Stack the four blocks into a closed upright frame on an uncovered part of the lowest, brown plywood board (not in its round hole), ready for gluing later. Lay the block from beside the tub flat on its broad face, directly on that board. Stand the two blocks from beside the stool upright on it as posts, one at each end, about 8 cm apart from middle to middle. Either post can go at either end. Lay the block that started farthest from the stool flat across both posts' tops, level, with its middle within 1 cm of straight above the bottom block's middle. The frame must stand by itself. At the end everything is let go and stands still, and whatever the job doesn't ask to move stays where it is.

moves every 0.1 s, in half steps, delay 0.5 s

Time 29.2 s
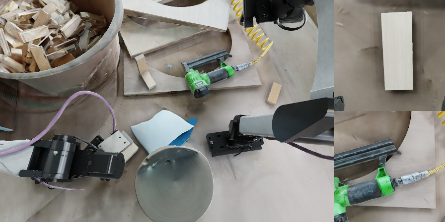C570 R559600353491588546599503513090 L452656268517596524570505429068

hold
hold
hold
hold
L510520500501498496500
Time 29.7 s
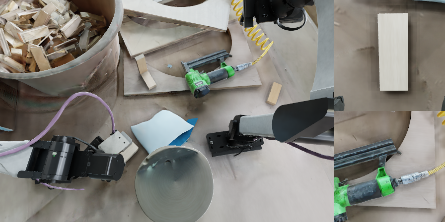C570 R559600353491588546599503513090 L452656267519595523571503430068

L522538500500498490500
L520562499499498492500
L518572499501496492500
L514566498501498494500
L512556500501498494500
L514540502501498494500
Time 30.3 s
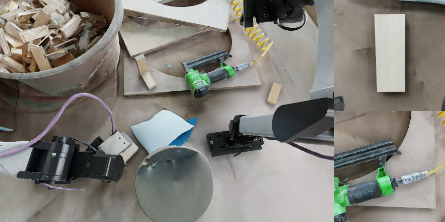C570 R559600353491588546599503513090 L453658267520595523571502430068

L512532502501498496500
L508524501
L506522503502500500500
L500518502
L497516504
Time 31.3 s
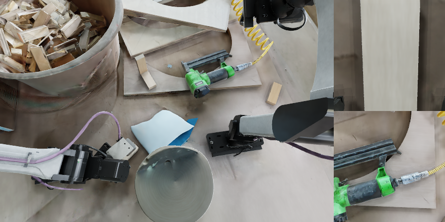C570 R559600353491588546599503513090 L452676267520595523572502430068

L497502504
hold
hold
hold
hold
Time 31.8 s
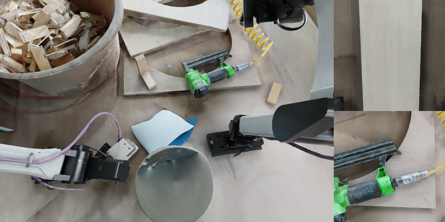C570 R559600353491588546599503513090 L452677267520595523572502430068

hold
R500500500500500500479 L500500500500500502460
R500500500500500500479 L500500500500500502460
R500500500500500500488 L500500500500500502472
L500498498500500502488
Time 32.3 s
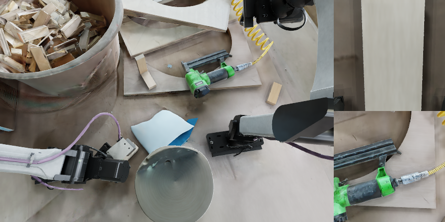C570 R559600353491588546599503513090 L452677267520595524572502431068

L500498498500500502489
L500498498500500502489
L484480501501500508490
L467464504503502517490
L469424513509512520490
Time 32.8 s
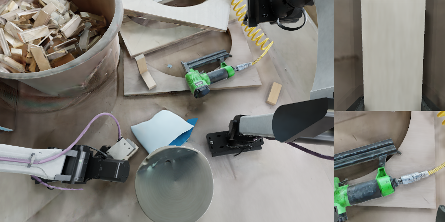C570 R559600353491588546599503513069 L452677267519595524572503431034

L476392522513522520490
L491386553526542535490
L496398583537558553490
L496432607542568572490
L497450613541574582490
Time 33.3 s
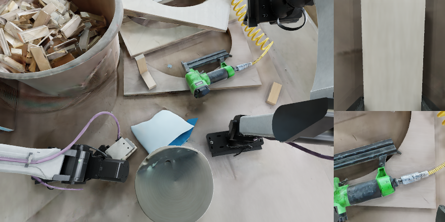C570 R559600353491588546599503513069 L449673267514596525571508430034

R514514498500504500500 L500462616534576587490
R531528495502508500500 L508464617527578588490
R560556484500516500500 L516464620521576591490
R577572475502522500500 L519462623516576592490
R591584467504526501500 L527458624514574594490
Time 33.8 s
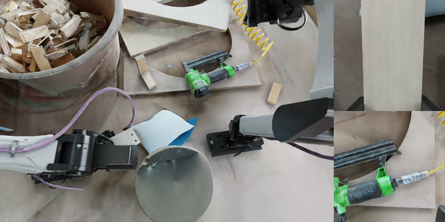C570 R559600353491588546599503513069 L454654282499592540542536417034

R595592466504528499500 L531454625514572596490
R600594465507530497500 L537450626513570598490
R599596467507528495500 L541448625513568598490
R602596463509530493500 L544446623513562600490
R603596459510530492500 L546446620513556602490
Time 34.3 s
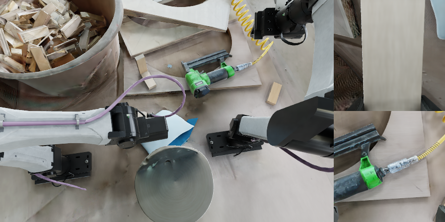C570 R571613347497591542600505498069 L460648306473578557480553418034

R593590457510528492500 L542456607511546597490
R584582458510526492500 L536466596510538593490
R559564466507518495500 L522478571508526572490
R540554470504514501500 L513488553505516552490
R520528489504504501500 L503488531505510531490
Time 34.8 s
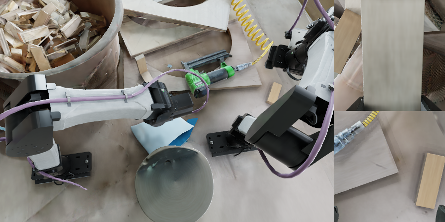C570 R591637335507592537595505470069 L473641330462555575427533439034

R508512501 L499488518505506519490
R501502508504496499500 L496488510504502511490
R499502506 L497490508503500507490
R495504503 L497492508503500505490
R495504503 L495494507503500507490
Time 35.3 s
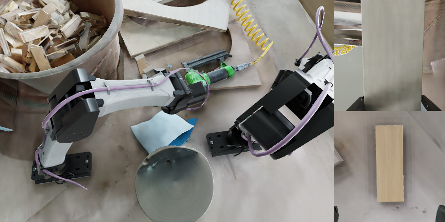C570 R602652325514593535588504453069 L480640343458537583411503454034

R493504503 L495496505503500507490
R496502501 L495498503
hold
hold
hold
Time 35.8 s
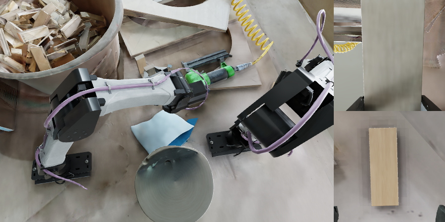C570 R603652326515592536589504454069 L481639344458535584411501455034

hold
hold
hold
R512516512505500495500 L502514502501500496490
R525534523508500491500 L504528503
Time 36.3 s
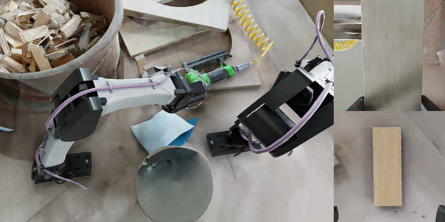C570 R602652326514592537589505455069 L480638344457533584411499455034

R524558526505498493500 L504540503
R523568528505498493500 L500550500
R520560526505498495500 L498546500
R516550523505500495500 L498538500
R517536521505500495500 L498528500498500498490
R511530518503500494500 L498524500
R508524514 L498520498
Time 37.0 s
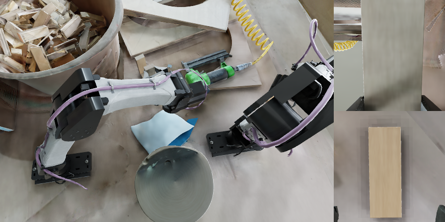C570 R604661327514592537589505455069 L480642345457533584411500455034

R506520511 L498518498
R505516507500504500500 L498516498
R504514503 L496514497
R502510502 L496514497
R502506502 L498512498
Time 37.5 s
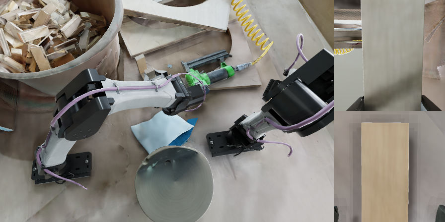C570 R604671329513592538590505457069 L480645345457533584411500455034

R502504500 L500508498
L500506498
L500504498
hold
hold
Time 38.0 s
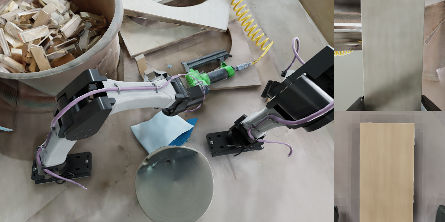C570 R604673330513591538590505457069 L480646345457533584411499455034

hold
hold
hold
hold
hold
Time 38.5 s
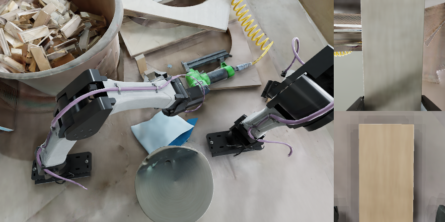C570 R604673330513592538590505456069 L480647345457533584411500455034

hold
hold
R500500502500498500460 L500500500500500502536
R500500502500498500460 L500500500500500502536
R500498502500498500472 L500500500500500502523
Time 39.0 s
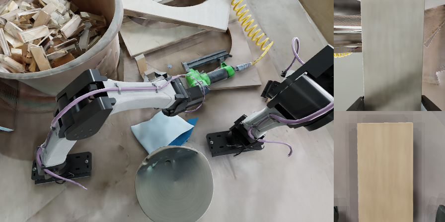C570 R605673330514592537589505455069 L480647344457534584411500455034

R500498500500498500488
R500498500500498500488 L502496500
R500498502500500500488 L502496500
R488484490495500507490 L499490492
R477470480490502512490 L497486483499498504500
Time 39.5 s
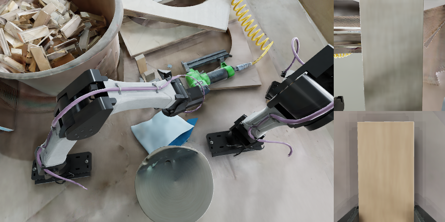C570 R604674330514592537589505455034 L480648344457533584411499455069

R466436474485508516490 L502474468
R462406473483514515490 L505466460498496502500
R445386480479518515490 L518450432491498494500
R426386479475520516490 L526438411484500485500
R401398485471514515490 L527424391471506469500
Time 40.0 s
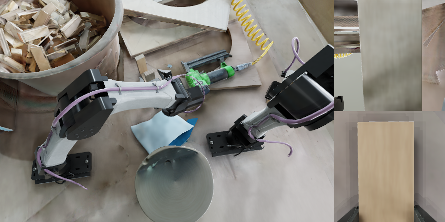C570 R603673329511593536589506455035 L479647344456533583411497454069

R389408485471510513490 L526414377461514455500
R381422498476498510490 L516406373456522440500
R384432504481490507490 L510414372454532435500
R382448514487480506490 L504450385460536440500
R381458520491474505490 L507480400465538445500
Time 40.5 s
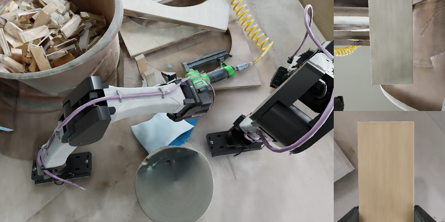C570 R595650332510595529588506453034 L485640333459540582410499456069

R378470523493470503490 L503500425477530459500
R376478527495466503490 L499502447485522469500
R374484527498464502490 L507498471492514476500
R372486524500464502490 L513494484495508483500
R366486521504462501490 L516492491496506485500
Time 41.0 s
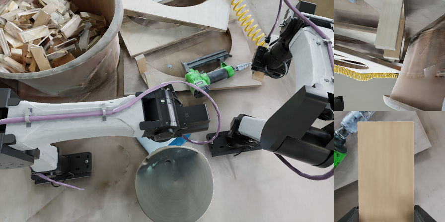C570 R569637339500597523595507471035 L485624310492567573407522470069

R364486521508462501490 L514490492498504486500
R361484518512464500490 L514490492498504487500
R358482520516464501490 L511490494498504487500
R356480522522468502490 L507490493498502489500
R354478521526470502490 L505492495499502492500
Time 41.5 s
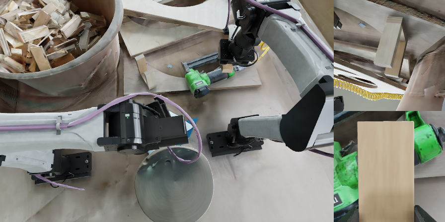C570 R540635343491598518600509505035 L483626304503572569407527476069

R364472523530476503490 L503496496
R372468524532480505490
R403468524528488505490
R427470522521494506490
R464478522516500503490
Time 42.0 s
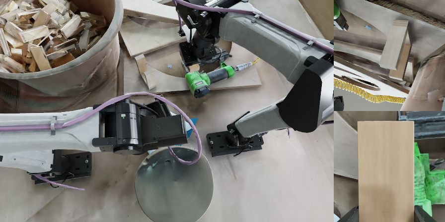C570 R510634342484597520593508537035 L484625304507572569408531477069

R484482520512504502490
R497486518510506502490
R497486516508506501490
R498486514508504503490
R496486513508504503490
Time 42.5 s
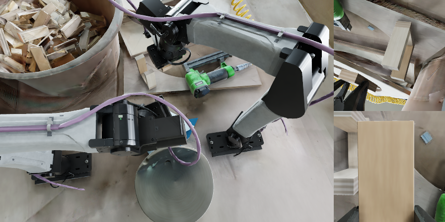C570 R490632343479594528586504551035 L485625303508572568408532477069

R496488511506504503490
R496490510
R499494506
hold
hold
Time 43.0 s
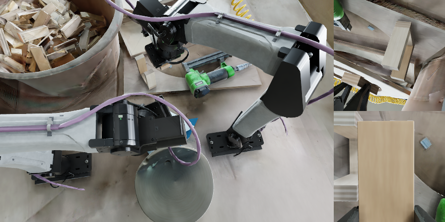C570 R490631344479593530587503550035 L485625303508572568408532477069

hold
R478506500500502500490
R453512500502504502490
R429524500
R421536498502500502490
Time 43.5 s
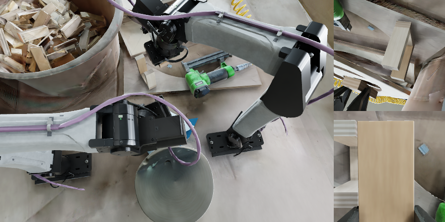C570 R490630345478592533587503549035 L485625303508572568408532477069

R443540500
R465538502
R486530502502502502490
R498532500500500500490
R505536495497500495490
R508534491495498493490
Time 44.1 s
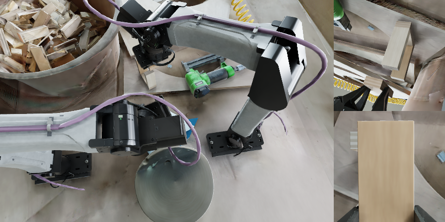C570 R478635344478592532587503549035 L485625303508572568408532477069

R507526493497498495490
R508524491497498495490
R508520491497498495490
R505516493
R505516493
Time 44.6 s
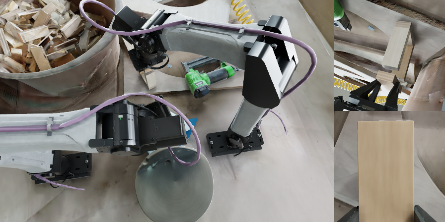C570 R476638345477591534587504548035 L485625303508572568408532477069

R505516493
R505514493
R505510495
R503508496
R501506496
R500504498
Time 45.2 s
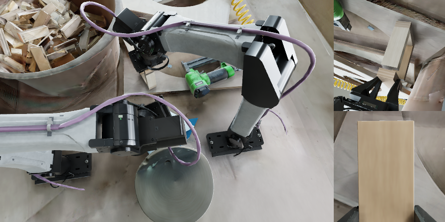C570 R476640345477591533587504548035 L485625303508572568408532477069

hold
hold
R498500498500500500535
R500500498500500500535
R500500500500500500523
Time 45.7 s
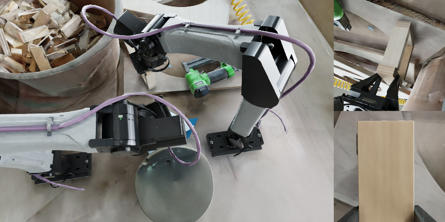C570 R477641344478592533587503548035 L484625303508572568408532477069

hold
hold
hold
R507492495498500498500
R512482490497502495500
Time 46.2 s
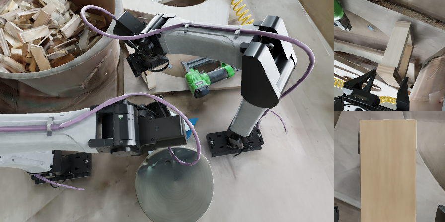C570 R477641344478592533587503549068 L484625303508572568408532477069

R517464485495500493500
R520444481495498493500
R532418491497496495500
R549406498497496495500
R567398510498496500500
R579394522501498504500
R571410523503500507500
R554428517503500507500
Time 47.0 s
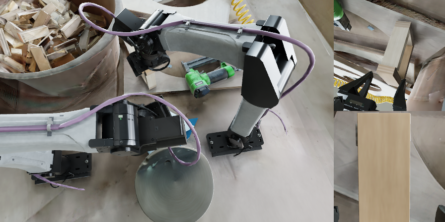C570 R478637343481593531587501549068 L484625303508572568408532477069

R530452503
R517468497
R509472493
R509472493
R507470495503500507500
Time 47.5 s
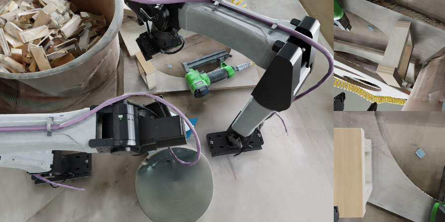C570 R489622348481593532588502548068 L484625303508572568408532477069

R507470497503500507500
R507472497503502507500
R504482499
R502494498
hold
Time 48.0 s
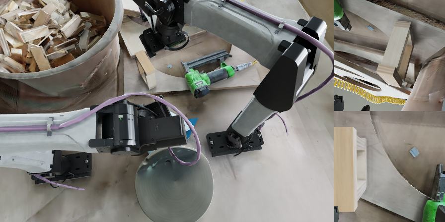C570 R491622348481593531587502549068 L484625303508572568408532477069

hold
hold
hold
hold
hold
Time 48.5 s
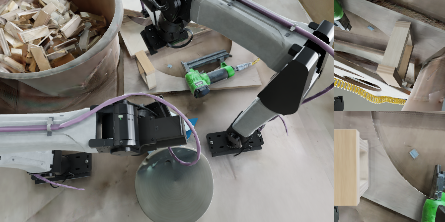C570 R491618347478592532587503549068 L484625303508572568408532477069

hold
hold
hold
hold
hold
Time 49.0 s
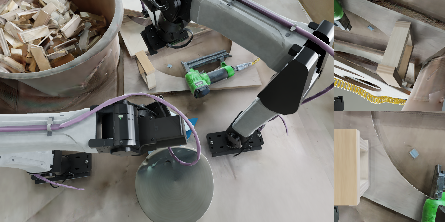C570 R491618347478592532587503549068 L484625303508572568408532477069

hold
hold
hold
hold
hold
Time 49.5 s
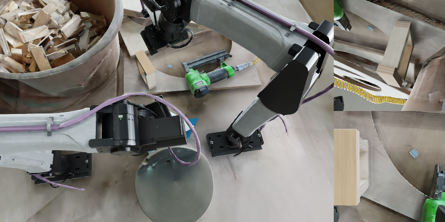C570 R491618347478592532587504549068 L484625303508572568408532477069

hold
hold
hold
hold
hold
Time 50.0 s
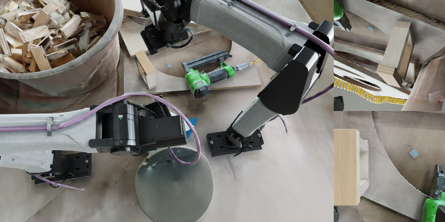C570 R491618347478592532587504549068 L484625303508572568408532477069

done
